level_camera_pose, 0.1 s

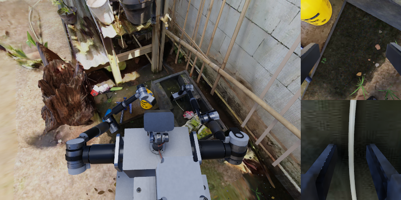R 266 1423 890, -9 98 19, 91 1 42, 26. L -9 1093 662, 18 96 20, 77 -1 -64, 60. Camera 1450, 0 85 53, 100 0 0
R566856473491598519591501542026 L498773415518596520577499436060

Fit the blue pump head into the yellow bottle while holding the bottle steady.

R566849472491598518591501542028
